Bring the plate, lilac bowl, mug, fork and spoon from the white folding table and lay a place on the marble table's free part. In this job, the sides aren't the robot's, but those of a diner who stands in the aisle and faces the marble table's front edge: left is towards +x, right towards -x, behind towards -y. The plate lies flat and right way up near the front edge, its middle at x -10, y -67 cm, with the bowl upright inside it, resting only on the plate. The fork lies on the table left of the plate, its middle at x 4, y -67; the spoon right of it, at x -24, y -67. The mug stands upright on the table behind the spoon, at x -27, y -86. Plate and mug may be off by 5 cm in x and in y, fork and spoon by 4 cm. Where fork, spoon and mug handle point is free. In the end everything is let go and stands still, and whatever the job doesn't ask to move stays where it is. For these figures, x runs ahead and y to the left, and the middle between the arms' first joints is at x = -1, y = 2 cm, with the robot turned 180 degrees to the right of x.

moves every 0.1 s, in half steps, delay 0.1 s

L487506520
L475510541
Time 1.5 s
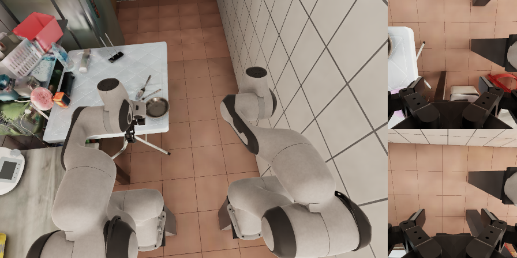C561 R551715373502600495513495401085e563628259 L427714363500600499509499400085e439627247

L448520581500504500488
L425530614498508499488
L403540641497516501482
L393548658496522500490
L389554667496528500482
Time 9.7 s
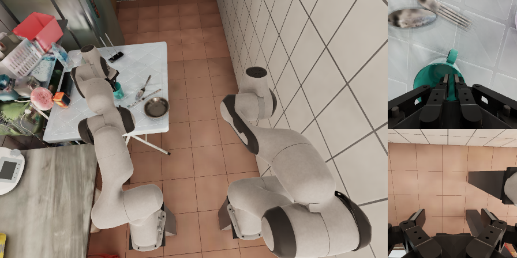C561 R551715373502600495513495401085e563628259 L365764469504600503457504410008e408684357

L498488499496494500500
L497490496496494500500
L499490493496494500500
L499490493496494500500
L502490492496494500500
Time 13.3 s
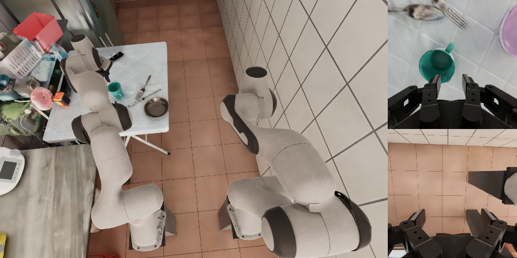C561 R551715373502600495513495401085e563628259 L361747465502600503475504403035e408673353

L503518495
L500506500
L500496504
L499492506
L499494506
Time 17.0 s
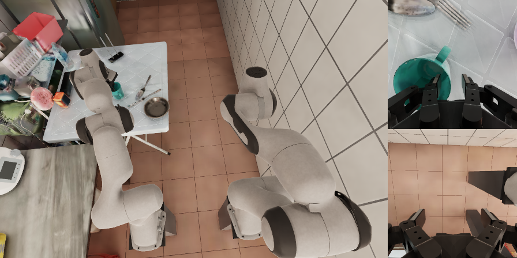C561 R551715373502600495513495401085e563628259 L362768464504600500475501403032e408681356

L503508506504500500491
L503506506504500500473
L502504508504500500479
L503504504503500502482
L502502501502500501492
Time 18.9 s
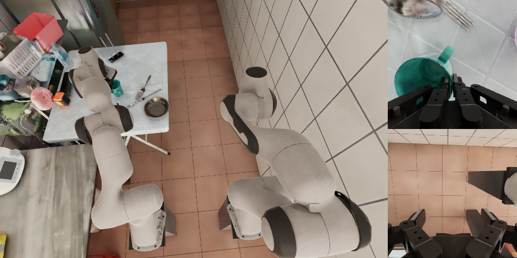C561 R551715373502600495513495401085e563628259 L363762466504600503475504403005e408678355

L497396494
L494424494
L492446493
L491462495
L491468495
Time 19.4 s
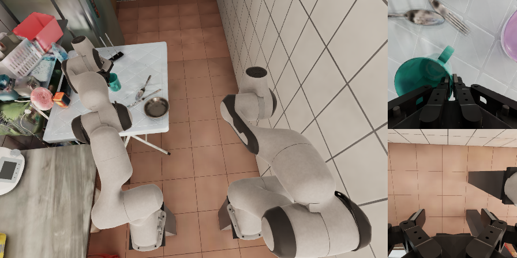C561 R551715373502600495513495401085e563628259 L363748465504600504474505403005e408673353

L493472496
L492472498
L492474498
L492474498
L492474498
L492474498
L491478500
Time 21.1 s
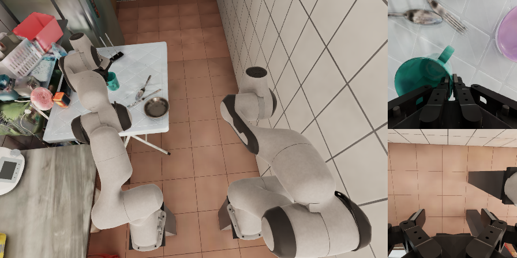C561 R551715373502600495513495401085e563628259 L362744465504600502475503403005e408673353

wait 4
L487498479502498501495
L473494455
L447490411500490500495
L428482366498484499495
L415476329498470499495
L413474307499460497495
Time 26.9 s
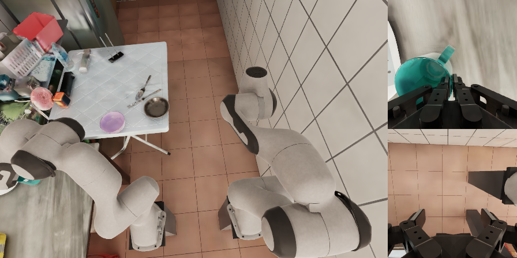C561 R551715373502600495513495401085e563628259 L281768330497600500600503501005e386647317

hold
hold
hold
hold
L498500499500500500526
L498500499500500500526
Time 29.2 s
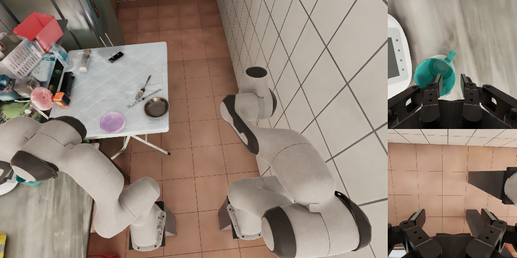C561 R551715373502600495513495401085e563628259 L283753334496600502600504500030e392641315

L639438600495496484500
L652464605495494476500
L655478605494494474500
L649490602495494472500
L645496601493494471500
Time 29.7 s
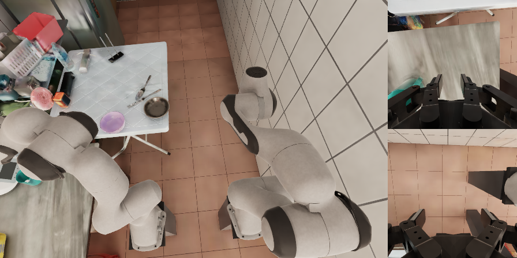C561 R551715373502600495513495401085e563628259 L306743356508600503600492501030e403633313

L642502602493492471500
L640504606496492470500
L639508612497492469500
L636510613497492469500
L633514615497490469500
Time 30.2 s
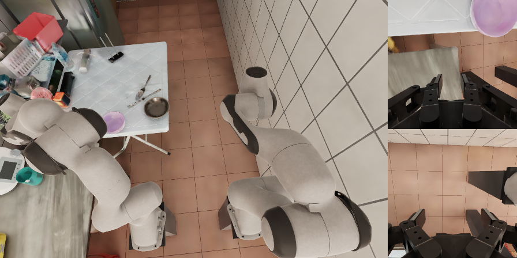C561 R551715373502600495513495401085e563628259 L334744378526597502597474502030e408633317

L626520619497490469500
L623530621497492469500
L620536622494492469500
L617544623494492469500
L619548624494492469500
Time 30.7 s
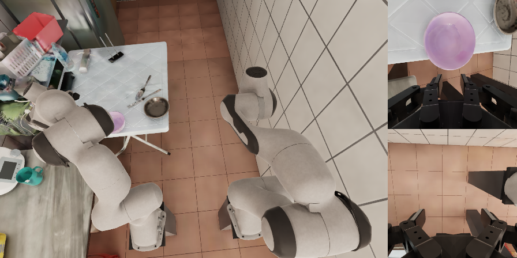C561 R551715373502600495513495401085e563628259 L360746400544590505590456503030e410635323

L616552624494494469500
L616556624494494469500
L614560623494494474500
L613566625495494476500
L609572620494496483500
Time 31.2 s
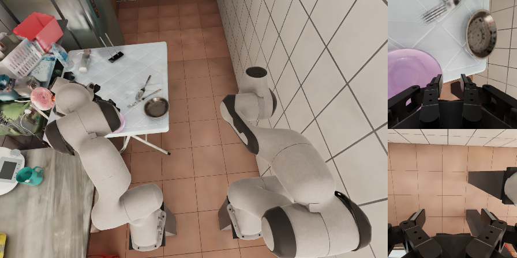C561 R551715373502600495513495401085e563628259 L385754422558581507581441505030e411644334

L604578618494496485500
L579574601495496493500
L560570586496494495500
L528550557495494497500
L505530537497494498500
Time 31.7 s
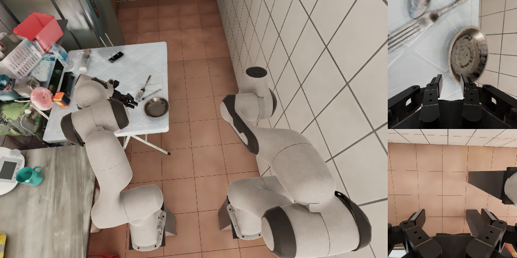C561 R551715373502600495513495401085e563628259 L404765438564577506576436505030e412654344

L492516523497494498500
L489510516497494498500
L490508513497494498500
L491510511497494498500
L493512508
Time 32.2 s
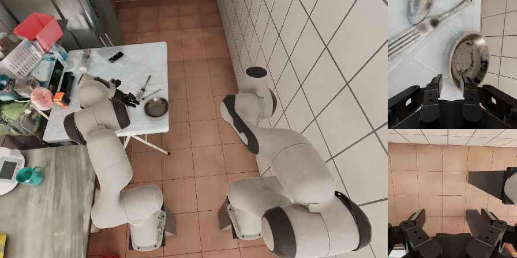C561 R551715373502600495513495401085e563628259 L404767441564577506576436506030e412657346

L497510505
L503506504
L503500502
L503496502
L503494499
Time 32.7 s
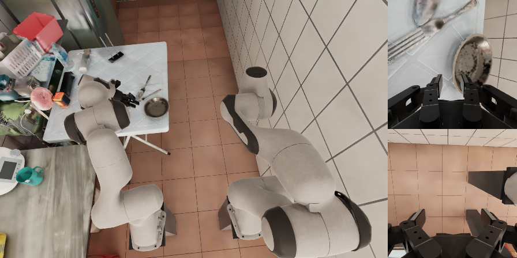C561 R551715373502600495513495401085e563628259 L404769442564576506576435508030e411659347

L501494498
L500496496
L501496494
L501498494
L500498496
L500498496
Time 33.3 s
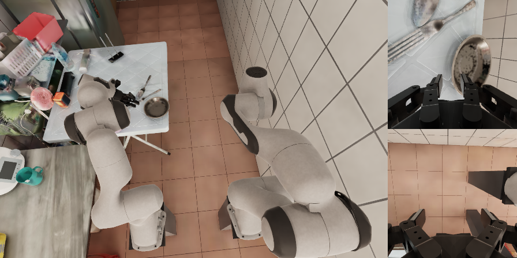C561 R551715373502600495513495401085e563628259 L404769442565576506576435508030e411659347

L502498497
L502498497
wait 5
L519516495
L538532494
L556556494
L565574502
L558572507
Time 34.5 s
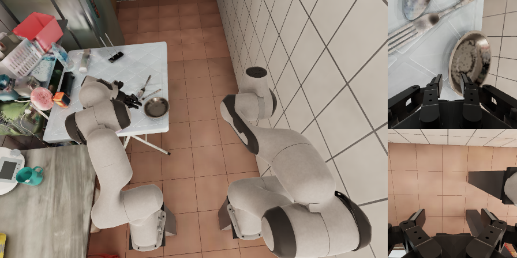C561 R551715373502600495513495401085e563628259 L409772441566575505575434509030e412659348

L543568510
L524554511504500505500
L509542512504500505500
L502532513507500504500
L499528513507500504500
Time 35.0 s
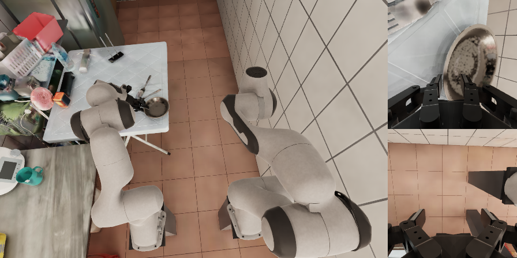C561 R551715373502600495513495401085e563628259 L417780441566575504575434510030e415661350

L499526513507500504489
L500526512505500503489
L500524512505500503486
L500524512505500503494
L498522512507500504483
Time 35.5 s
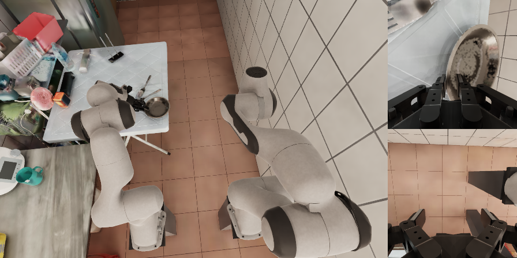C561 R551715373502600495513495401085e563628259 L418781441566575504575434510015e415662350

L498520512507500504487
L498520512507502504491
L497520510504502505493
L496518507503500504493
L496518507503500504493
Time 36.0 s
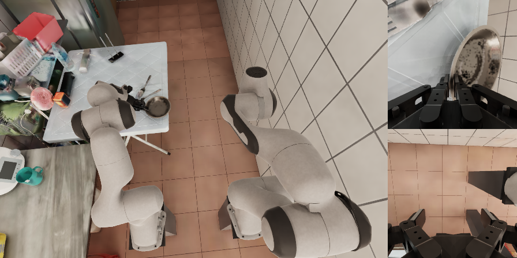C561 R551715373502600495513495401085e563628259 L418781442566575505575434508007e415662350

L495518504
L495518504
L496518503
L496516503
L497502501
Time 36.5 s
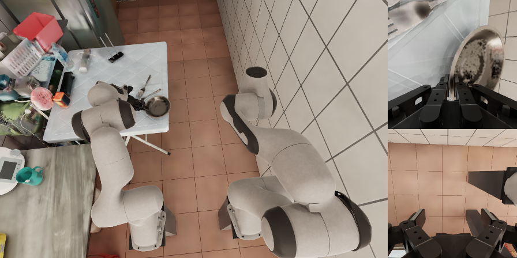C561 R551715373502600495513495401085e563628259 L418782442565576506575435508007e415662350

L496490503
L495458502
L495428502
L494400499
L494378494
L496378486
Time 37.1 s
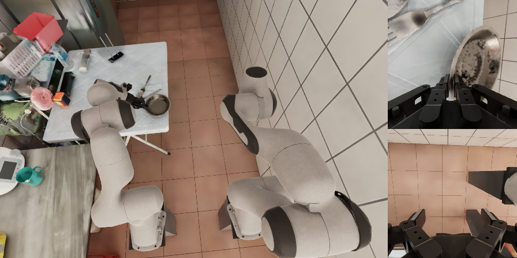C561 R551715373502600495513495401085e563628259 L417777444564576508576435506007e416660349

L499388477491500500493
L500412470489500499493
L501432466488502498493
L501450466488502498493
L502458467488502500493
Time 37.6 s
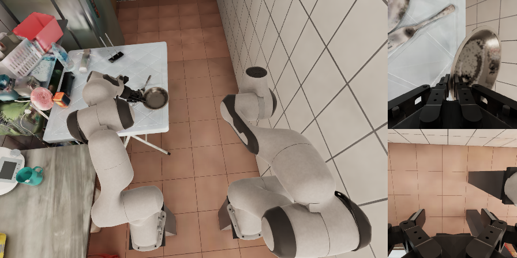C561 R551715373502600495513495401085e563628259 L417764446564576510576435505007e417654346

L501464469488500500493
L501464469488500500493
L500464470489500499493
L500464470489500499493
L500466470489500499493
L502464471489500499493
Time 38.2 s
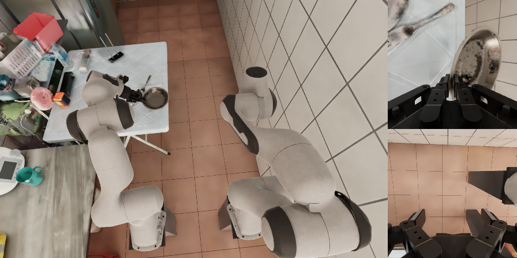C561 R551715373502600495513495401085e563628259 L417763446564576509576435505007e417653345

L500468475491502500493
L500476484
L500488491
hold
L500508500
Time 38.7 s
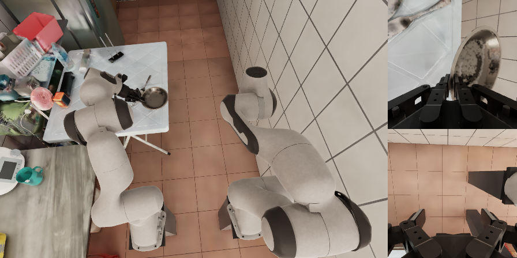C561 R551715373502600495513495401085e563628259 L417758442564576506576435508007e417650343

L501510503
L500506504
L499504506
L499504506
L499504506
L499504506
L499504506
L499504506
L499504506
L498504508
L499502506
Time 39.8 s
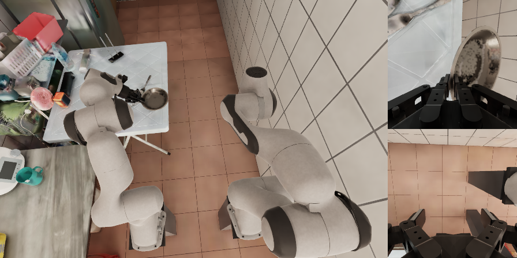C561 R551715373502600495513495401085e563628259 L417759441565576505576435508007e417650343

L499502506
hold
hold
hold
hold
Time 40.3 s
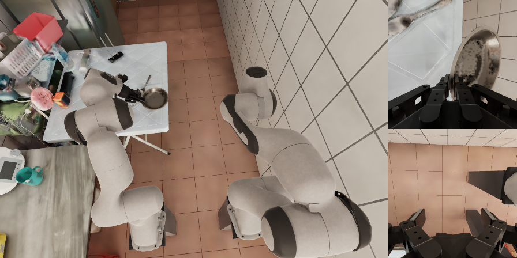C561 R551715373502600495513495401085e563628259 L417759442564576505576435508007e417651343

hold
L477496485
L451494473
L408488444
L371482419
L351474394
L345466379
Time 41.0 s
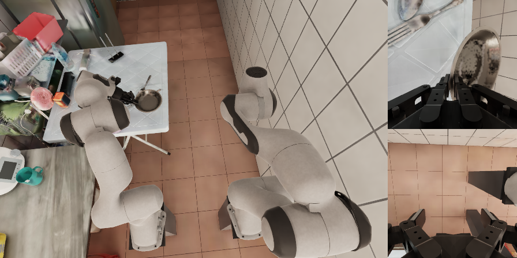C561 R551715373502600495513495401085e563628259 L404760437563577506577436507007e413651342

L351462369
L362460366
L372460360
L378462358
L385462353
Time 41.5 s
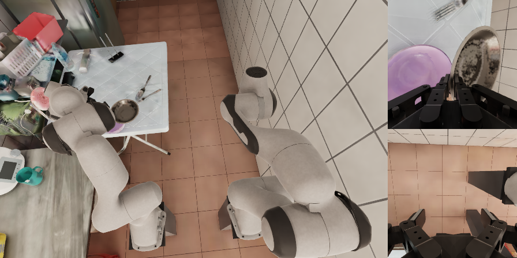C561 R551715373502600495513495401085e563628259 L372756416563577506577436508007e403649335

L389464351
L393466347
L397468344
L403468341
L406470340
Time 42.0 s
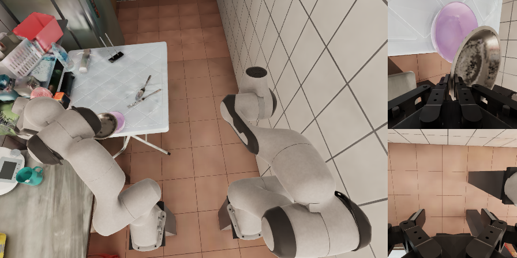C561 R551715373502600495513495401085e563628259 L347753389563577505577437508007e394647327

L413470337
L415472336
L419476333
L423480331
L428488329
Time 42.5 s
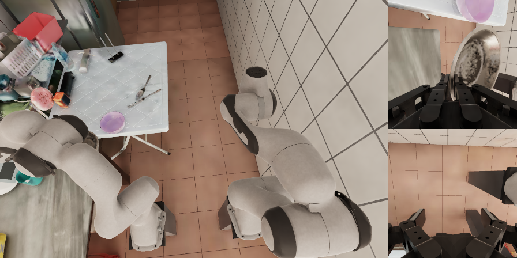C561 R551715373502600495513495401085e563628259 L328751358563577506577437508007e387647318

L431494329
L436506327
L441514327
L446528326
L451538326
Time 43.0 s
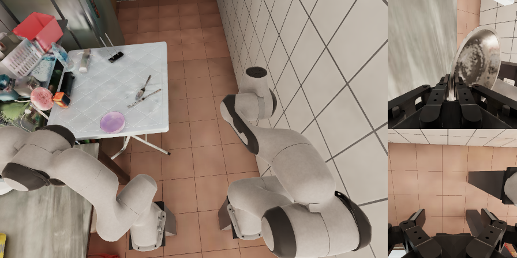C561 R551715373502600495513495401085e563628259 L314752325563578506577437508007e379649309

L458558332
L463576340
L473600375
L478616408
L485612448
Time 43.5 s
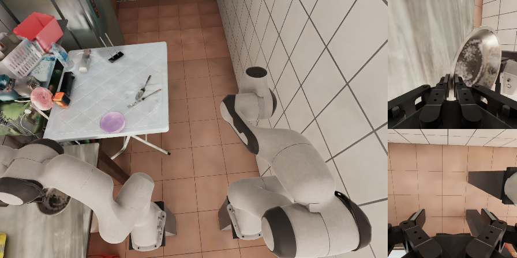C561 R551715373502600495513495401085e563628259 L307764295564576507576435508007e370657302

L489598478
L491572500
L490552506
L490532506
L489522503506496501493
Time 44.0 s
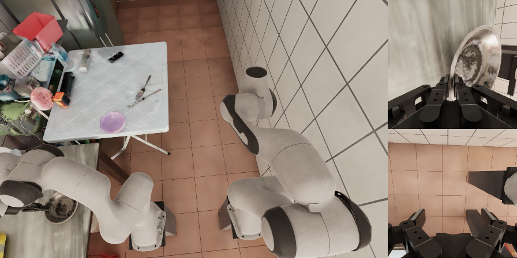C561 R551715373502600495513495401085e563628259 L307781290566575503575434507007e364667302

L490514501506494501493
L492512502506494501493
L494508503506494501493
L494504506505494503493
L494502506505496503493
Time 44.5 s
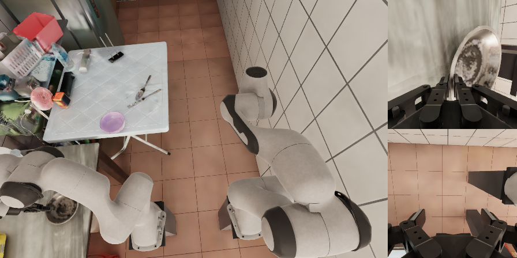C561 R551715373502600495513495401085e563628259 L306784290566575503575434507007e363669302

L494502506505496503493
L496502507505496503493
L497502505505496503493
L498502503
hold
hold
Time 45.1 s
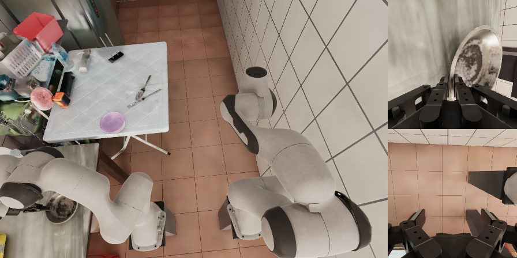C561 R551715373502600495513495401085e563628259 L306784290565576506575435507007e363670301

hold
hold
hold
hold
L502500501500500500514
L502500501498500499512
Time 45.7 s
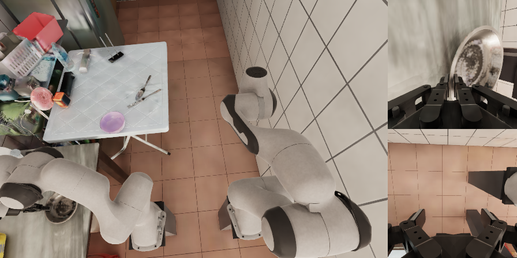C561 R551715373502600495513495401085e563628259 L305784290565576507576435507007e363670301

L503500502498500499512
L505496498
L504494497
L504494497
L504494497
L504494497
L504494497
L504494497
L504494497
L489474496498500499505
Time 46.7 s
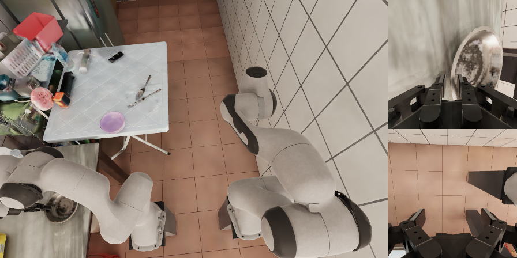C561 R551715373502600495513495401085e563628259 L306785291564576507576435507019e363670301

L473456494498500499505
L451424498498500499505
L435402502
L444394531498502503500
L460396555498504503500
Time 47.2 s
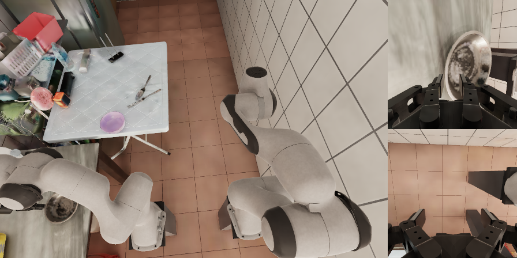C561 R551715373502600495513495401085e563628259 L301775292565575507575434507026e363669301

L502414595497508505500
L536428628496512507500
L567448650497516510500
L590460658498520512500
L603474656497522517500
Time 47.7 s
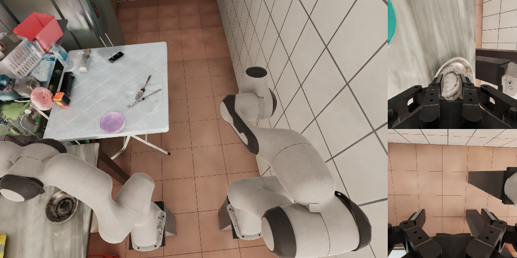C561 R551715373502600495513495401085e563628259 L302759312563578503578437502026e369661306

L610482648500524521500
L614486641502526522505
L615488635502528524505
L614492632504530525500
L614494632506532526500
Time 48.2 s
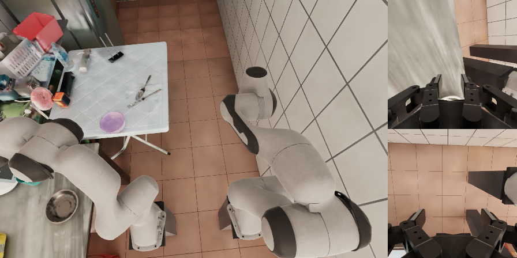C561 R551715373502600495513495401085e563628259 L320756343554584493583445488031e386646316

L611496633506532526500
L609498632506532526500
L607500633509530525500
L604500634509530525500
L600504633510530526500
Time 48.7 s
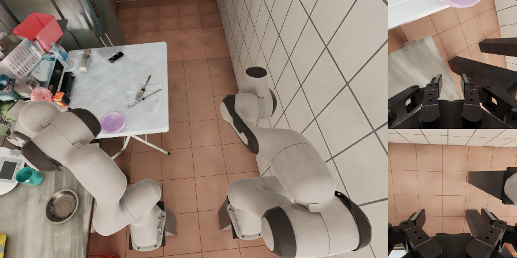C561 R551715373502600495513495401085e563628259 L342756371541590486585457469031e401638320

L597504634510532526500
L596508636511532525505
L598508637514532524505
L596512640514530524500
L593514641515530522500
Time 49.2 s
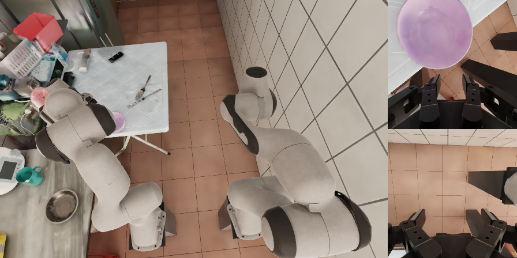C561 R551715373502600495513495401085e563628259 L363757398526596486581470449036e411637325

L591520645515530522500
L586526649516532520500
L584532657516530520500
L583536663514530519500
L583542668515526518500
